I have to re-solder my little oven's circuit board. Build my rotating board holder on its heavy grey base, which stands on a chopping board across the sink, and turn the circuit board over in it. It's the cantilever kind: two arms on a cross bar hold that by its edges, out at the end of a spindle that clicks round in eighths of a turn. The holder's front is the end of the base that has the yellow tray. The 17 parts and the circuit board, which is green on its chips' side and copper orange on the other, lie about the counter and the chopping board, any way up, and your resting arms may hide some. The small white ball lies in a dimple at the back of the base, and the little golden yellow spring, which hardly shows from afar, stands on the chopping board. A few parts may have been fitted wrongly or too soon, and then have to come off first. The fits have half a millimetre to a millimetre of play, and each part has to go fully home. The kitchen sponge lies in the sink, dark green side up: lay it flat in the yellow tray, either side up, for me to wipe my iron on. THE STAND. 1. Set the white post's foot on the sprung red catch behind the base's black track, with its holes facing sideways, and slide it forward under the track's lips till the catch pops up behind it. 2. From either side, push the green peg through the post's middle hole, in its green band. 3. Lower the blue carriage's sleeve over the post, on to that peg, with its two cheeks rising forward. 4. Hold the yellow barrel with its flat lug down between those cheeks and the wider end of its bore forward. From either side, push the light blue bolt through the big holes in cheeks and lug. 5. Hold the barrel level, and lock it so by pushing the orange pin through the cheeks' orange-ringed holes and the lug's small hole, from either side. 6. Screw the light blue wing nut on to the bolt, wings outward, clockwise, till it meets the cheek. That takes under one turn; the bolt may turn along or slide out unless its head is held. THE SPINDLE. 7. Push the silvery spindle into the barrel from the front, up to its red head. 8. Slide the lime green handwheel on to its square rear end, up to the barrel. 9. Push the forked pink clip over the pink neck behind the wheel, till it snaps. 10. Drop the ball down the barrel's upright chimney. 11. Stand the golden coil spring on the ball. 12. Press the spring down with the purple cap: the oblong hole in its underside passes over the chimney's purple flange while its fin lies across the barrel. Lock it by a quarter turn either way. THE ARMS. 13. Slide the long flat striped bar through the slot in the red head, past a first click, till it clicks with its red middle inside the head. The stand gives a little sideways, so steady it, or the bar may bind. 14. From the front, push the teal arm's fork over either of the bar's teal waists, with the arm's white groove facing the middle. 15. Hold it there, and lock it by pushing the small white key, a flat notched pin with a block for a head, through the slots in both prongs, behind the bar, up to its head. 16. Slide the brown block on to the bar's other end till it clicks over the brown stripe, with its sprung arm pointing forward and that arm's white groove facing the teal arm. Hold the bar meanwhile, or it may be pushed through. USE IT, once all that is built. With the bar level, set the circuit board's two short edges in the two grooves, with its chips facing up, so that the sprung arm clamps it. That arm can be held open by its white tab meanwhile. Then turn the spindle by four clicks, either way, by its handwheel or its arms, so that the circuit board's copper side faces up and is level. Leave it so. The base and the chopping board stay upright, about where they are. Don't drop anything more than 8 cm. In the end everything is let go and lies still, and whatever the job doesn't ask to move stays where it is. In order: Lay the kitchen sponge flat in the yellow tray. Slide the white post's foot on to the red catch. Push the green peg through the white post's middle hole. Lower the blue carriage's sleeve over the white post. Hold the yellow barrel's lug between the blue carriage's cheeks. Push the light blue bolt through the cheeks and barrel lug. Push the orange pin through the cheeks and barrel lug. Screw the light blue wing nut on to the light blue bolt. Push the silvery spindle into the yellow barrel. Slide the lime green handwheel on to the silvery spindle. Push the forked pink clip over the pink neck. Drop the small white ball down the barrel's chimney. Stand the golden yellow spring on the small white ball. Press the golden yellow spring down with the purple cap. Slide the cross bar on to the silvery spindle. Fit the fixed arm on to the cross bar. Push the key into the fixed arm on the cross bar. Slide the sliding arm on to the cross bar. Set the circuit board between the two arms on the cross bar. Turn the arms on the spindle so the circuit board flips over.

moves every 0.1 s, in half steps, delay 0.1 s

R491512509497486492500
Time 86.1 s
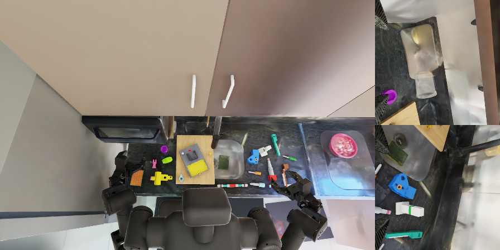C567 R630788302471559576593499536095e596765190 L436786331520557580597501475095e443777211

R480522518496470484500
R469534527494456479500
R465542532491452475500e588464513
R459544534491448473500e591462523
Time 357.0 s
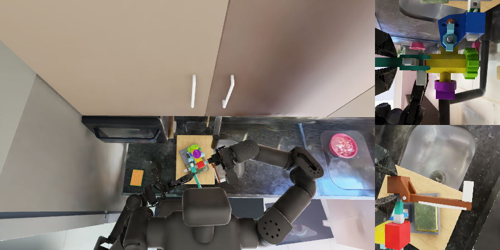C567 R545784319494598521407502463034e628717286 L518787297591501542499400505016e421762202

R489502493
R489502493
R487502491
R487502491
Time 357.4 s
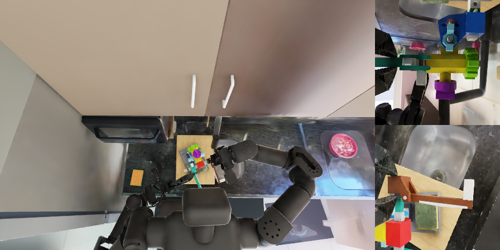C567 R544784319495598521407503464034e627717287 L518787297591501542499400505016e421762202

R487502491e495490507
R489502491e497490506
R495500494
R495500494
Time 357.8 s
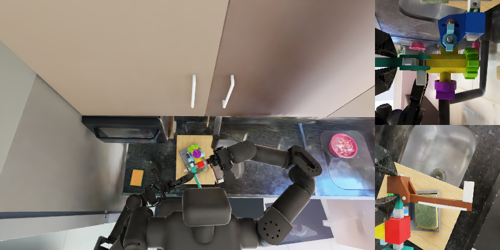C567 R543785318494598521407502463034e626716288 L518787297591501542499400505016e421762202

R495500494
R496500496
R496500496
R498500496
R498500496
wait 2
R496500496
R494500497
R496500496
hold
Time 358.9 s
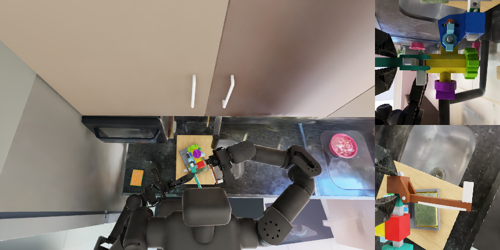C567 R542785318494598520407502463034e626716288 L518787297591501542499400505016e421762202

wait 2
R504500502
R508500503
R510500503
R511500507
R511500509
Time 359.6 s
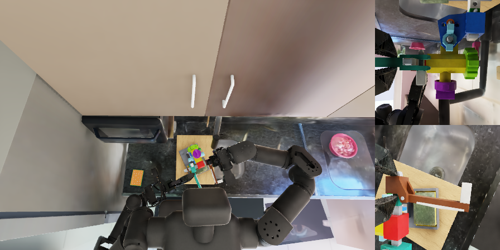C567 R542785317493598519408501462034e626716288 L518787297591501542499400505016e421762202

R509500509
R509500509
R507500509
R507500509
R505500506
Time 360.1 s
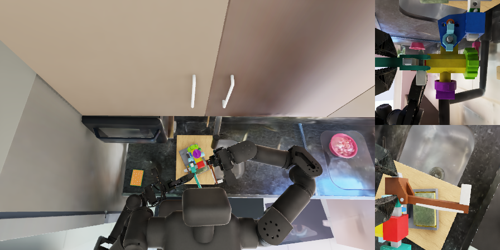C567 R543785317493598520407501462034e627716288 L518787297591501542499400505016e421762202

R504500504
R504500504
R502500504
hold
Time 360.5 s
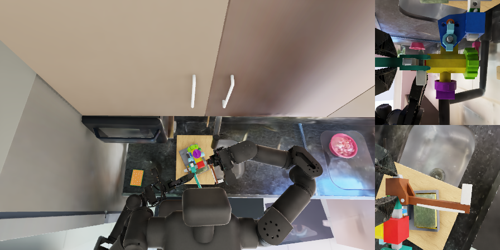C567 R543785318494598520407502463034e627716287 L518787297591501542499400505016e421762202

hold
R500498500500500500508 L500500500500500500514
R500498500500500500508 L500500500500500500514
R500500500500500500507 L500500500500500500512
L503496494500502498505
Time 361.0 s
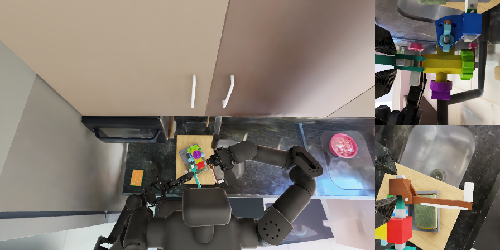C567 R543785318494598520407502463040e627716287 L518787298590502543500400505027e421762202

L503496494
L502498496
hold
hold
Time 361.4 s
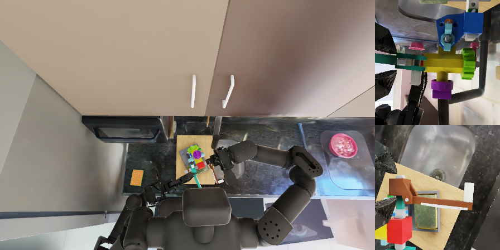C567 R543785318494598520407502463041e627715287 L518787297591501542499400505028e421762201

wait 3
R499488492 L497504488500492500500
R501476488 L494510477500484500500
R502462484 L490512457498472500500
R502456484 L485510447498464500500
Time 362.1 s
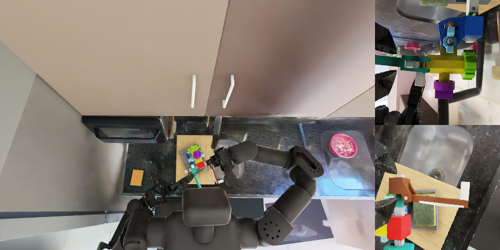C567 R544782316494598520407502463041e627715287 L517788294587501549499400503028e424759195

R503462488 L463528453499468514513
R501470492 L440550468501474530513
R502484496 L418562488504478544522
R500492500 L411568495503482552516
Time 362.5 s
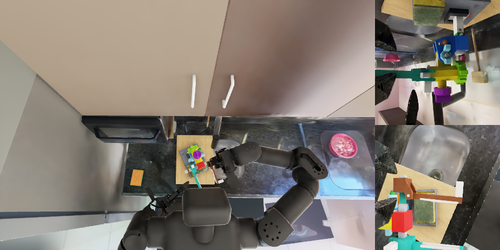C567 R544775313494598520407502463041e629711286 L507797287573514567517402502042e432746176

Re502480500 L404564506500484556521
Re500478500 L402558508499484554514
R502496502 L401550512499486554518
L399550512498486557513
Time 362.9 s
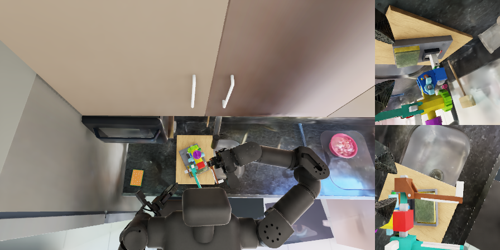C567 R544775314494598520407502463041e629709286 L490809288557537573550414504061e434739171

L395542515498488557518e488480497
L393540513500490556513e482486502
L391538511504494556517
L388540507506494556512
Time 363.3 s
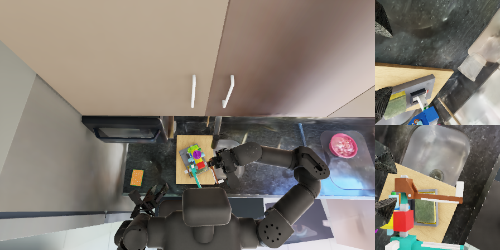C567 R544775314494598520407502463041e629709286 L466819292529557577583445509082e433735170

Re500484500 L379544500510494555510
Re500484500 L379546496512494555506
L378550488515494553500
L382550486519494550500e511532511
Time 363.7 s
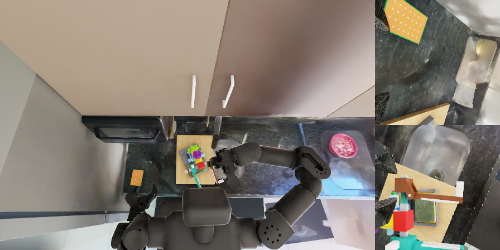C567 R544775314494598520407502463041e629707286 L441827291503555583598482509092e435737170

L414542483516494535500e497528514
L444530487510498523500
L474514497505500512500
L490506499
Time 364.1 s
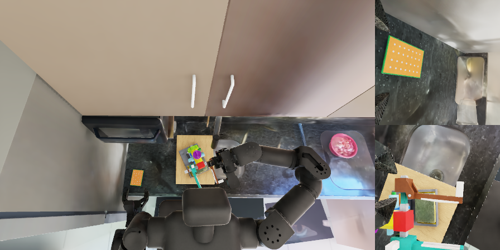C567 R544775314494598520407502463041e629707286 L428834289491548587599500510092e436741172

hold
hold
hold
L498510518504504500500
L494522537510508501500
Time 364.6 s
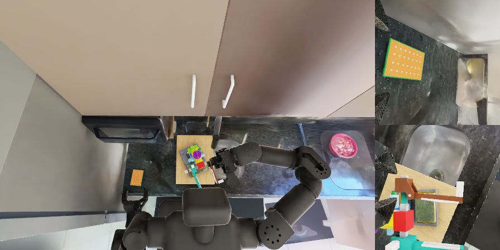C567 R544775314494598520407502463041e629707286 L428834290492547588600499509092e436744173

L494522543508506501500
L496518539506504499500e481532532
L499512532e479520526
L499512526
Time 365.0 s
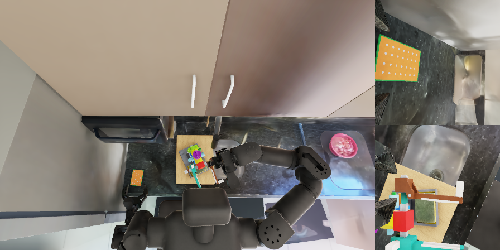C567 R544775314494598520407502463041e629707286 L427838297495543590600499506092e434750178

L499506514
L499502506
L500502500498500500460
L500500500500500500460
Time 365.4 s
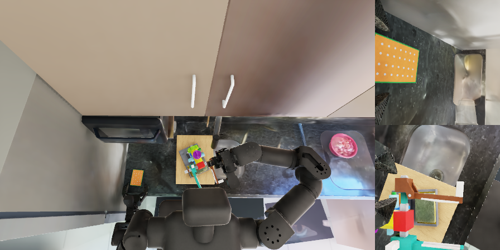C567 R544775314494598520407502463041e629707286 L427839299495543590600499506089e433751180

L500498500500500500460
L500500500500500500460
L500500500500500500460
L500500500500500500460
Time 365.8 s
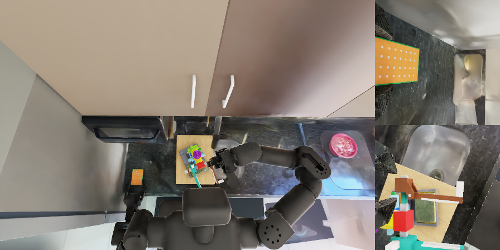C567 R544775314494598520407502463041e629707286 L427839299495542590600499506071e433751180

L500500500500500500460
hold
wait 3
R474490483491502513514 L506486499
R446480465483502526514 L514474499
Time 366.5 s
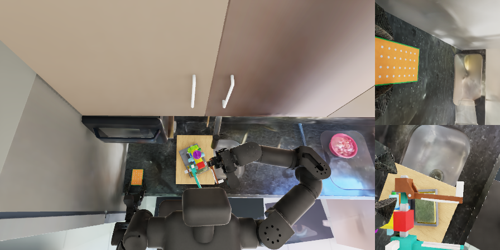C567 R542774312491598518407498463044e629707286 L427838299495543590600499506071e432750179

R430474443477504534523 L528454495500500496490
R422474423474508541517 L535440492499500492490
R423478417472508543520 L557430482500500476490
R428484419472506543513e523546468 L571428471500500462490
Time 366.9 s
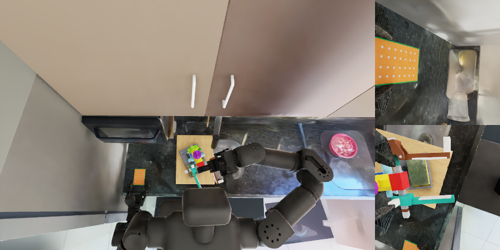C567 R528769300467594503410470469066e631709284 L434829298498543590600493506071e432744175

R429488431470506543516e517552472 L581426462499502452490
R425490437468504545511 L580426460499502446490
R425490457468502543510 L575426462499502446490
R422490468468500541505 L569426463499502446490
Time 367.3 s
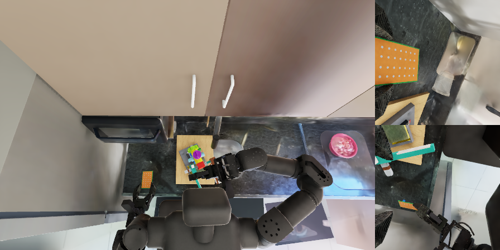C567 R510765286435574485427433483084e633719280 L451813290516541590588453506071e430730169

R418492484468498539500 L563426468498504444490
R416492488466496540500e458576518 L557428470498504444490
R433496497473498531500e459570514 L554430474497504446490
R448498499478498524500 L550430475497506446490
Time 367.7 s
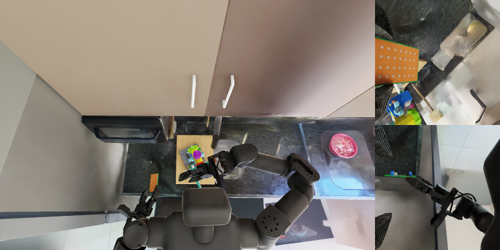C567 R494762284418550470448414499086e628729282 L464798285532532589562422506071e426718169

R474500499489498511500 L546430479497506446490
R490504501 L544434481497506446490
L545434485496504444490
L541436486496504444490
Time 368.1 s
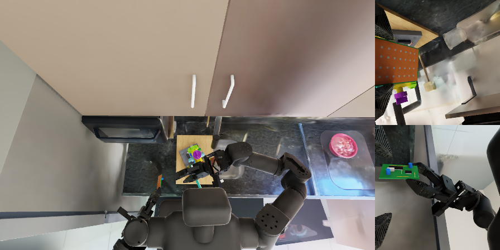C567 R491762284416544468453412503086e625733283 L473785281545517588525403506071e419710172

L541438488496506444490
L541442492497506446490
L544444494499504446490e480516516
L544446496498504444490
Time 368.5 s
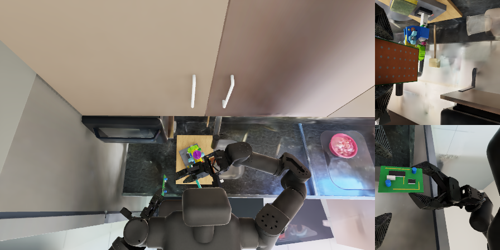C567 R491762284416544467453412503086e625734283 L481772279551500586485401509071e413709176

L540454498499504448490
L536460500500504456490
L526474499499502470490
L518484500500500480490
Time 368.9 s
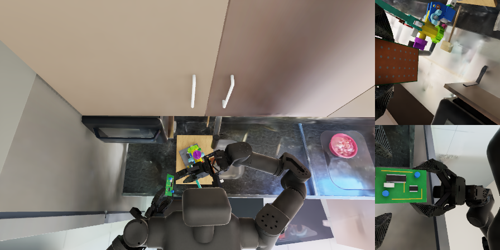C567 R491762284416544467452412503086e625734283 L488765279550485585456411511071e411715179

L508492501499500490490
L504496502
hold
hold
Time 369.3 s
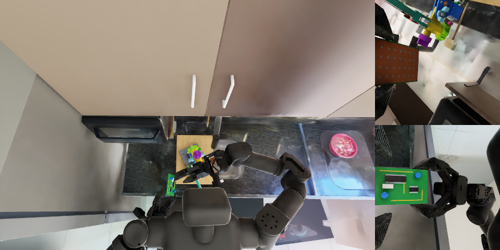C567 R491762284416544467452412503086e624734284 L489764279549484586452413511071e411717179

hold
R479510492
R458522486498500502500
R456522478
R466518481
R481508488
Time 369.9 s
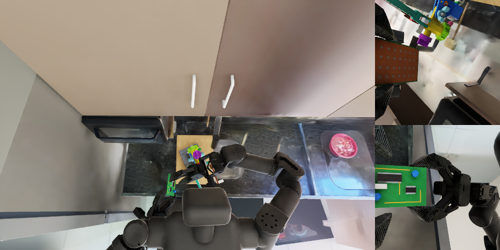C567 R483766282416543468453412503086e620737285 L489764279549484585452413511071e411717179

R493502495
R500500498500500500460
R500500500500500500460
R500500500500500500460
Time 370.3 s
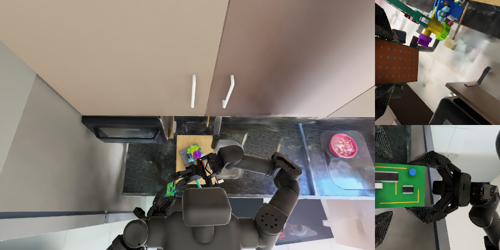C567 R482766281416543467453412504069e619738286 L489764279549484585452413511071e411717179

R500500498500500500460
R500500498500500500460
R500500498500500500460
hold
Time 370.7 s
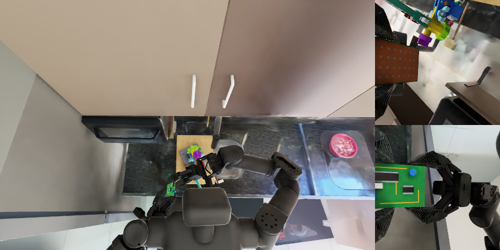C567 R482766281416543468453412504070e619738286 L489764279549484585452413511071e411717179

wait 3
L500500500500500500514
L500500500500500500512
L500500500500500500511
L500500500500500500505
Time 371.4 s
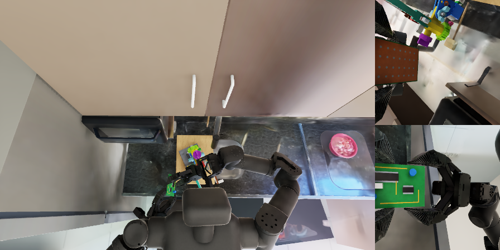C567 R483766281416543467453412504070e619738286 L489764279549484585452413511081e411717179

hold
hold
hold
R514492499 L488506499
R528484497 L476512496
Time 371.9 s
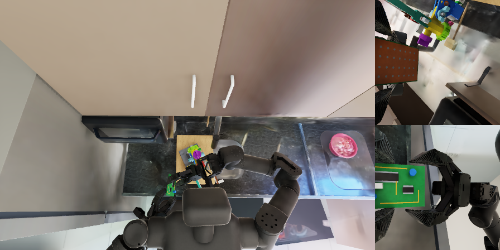C567 R483766281416543467453412504070e621737285 L488764279549483585452413511082e410717180

R550474497491504491490 L478526498503502506492
R562468496484510483490 L486536503503504512492
R566468501479516476490 L522546518508510523476
R567474503473520469490 L551554527514516535480
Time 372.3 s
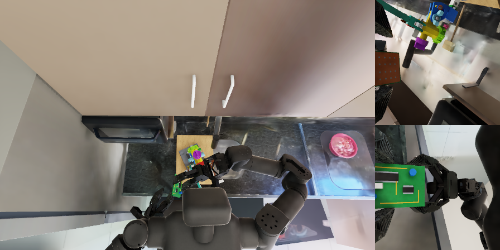C567 R492761279418547467447417514070e627733281 L486769279553485583458410511075e409720182

R563484512471524467490 L578556538518518538470
R560492518473526467490e535470468 L593560545520520542479
R555506525473530467490e527480471 L589550545520518538480
R549514525471530471490 L576540541517516532489
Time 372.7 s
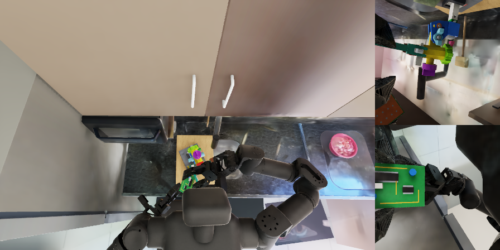C567 R506759283426560470433440544070e635725275 L505784287569496572492400502042e413737185

R549528527471532471490 L553526529512512521494
R548534533473534469490 L534514519507508513500
R547542527475534468490 L517508508503502506500
R547548523477536470490 L506502501
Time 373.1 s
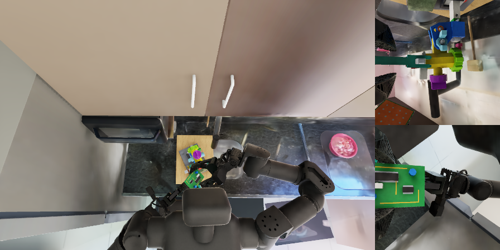C567 R515767289434570474437467570070e638721272 L512787291574500568503400496037e415746189

R552560513481538470490
R555566507483538470490
R551562491486532477490
R545556485488526485490
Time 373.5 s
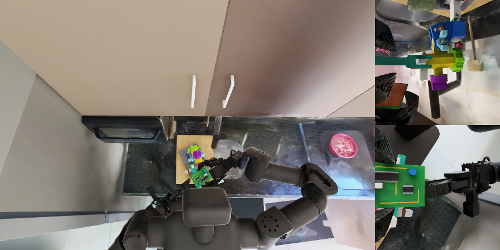C567 R526779291443580482454487588070e640720269 L513788291574500568503400496037e416746189

R532544483486516501490e521512452
R521534486485508514490e524512443
R515528492486506520490
R510522497486502522490
